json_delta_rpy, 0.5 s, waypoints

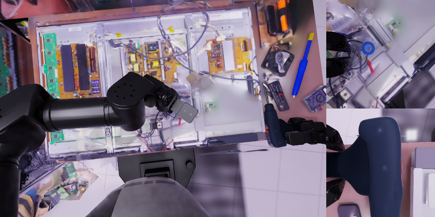R 130 -676 -17, 0 -14 -99, 100 4 -1, 54. L 292 -124 76, -19 -30 -93, -76 64 -5, 8. Camera 273 -61 760, 2 -2 -100, -11 -99 2

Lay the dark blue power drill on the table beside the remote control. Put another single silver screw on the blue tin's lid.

{"right": {"position": {"x": 2.3, "y": -0.6, "z": -0.1}, "rotation": {"roll": 0.1, "pitch": -0.2, "yaw": -0.2}, "grip": 0.81}, "left": {"position": {"x": 0.6, "y": -33.5, "z": -18.6}, "rotation": {"roll": -2.9, "pitch": 0.0, "yaw": -2.0}, "grip": 0.00}}
